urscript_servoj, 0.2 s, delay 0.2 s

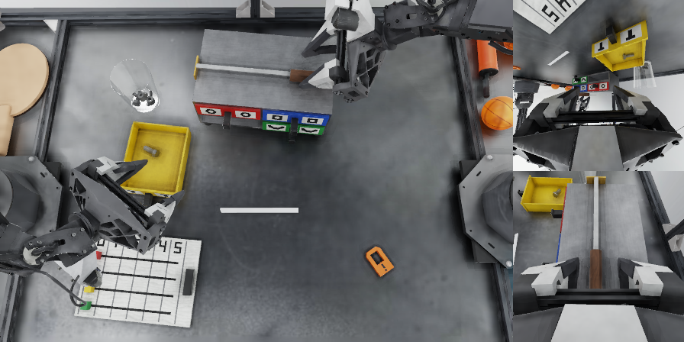R joints -40 -1 33 50 28 -73, 217 -79 138, 9 70 -71, 99 -11 2, 50. L joints -27 -12 52 64 57 62, 28 159 116, 60 -49 -64, 63 78 -1, 75. Camera -127 -1 688, 29 1 -96, 0 -100 -1
servoj([-0.7008, -0.0261, 0.5793, 0.8800, 0.4891, -1.2803]) # right
rq_move(96) # right
servoj([-0.4648, -0.2111, 0.9151, 1.1105, 0.9899, 1.0747]) # left
rq_move(18) # left

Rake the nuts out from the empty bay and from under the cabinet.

servoj([-0.6933, -0.0153, 0.5848, 0.8672, 0.4979, -1.2675]) # right
rq_move(100) # right
servoj([-0.4722, -0.4373, 1.0778, 1.0978, 0.9276, 1.2460]) # left
rq_move(3) # left
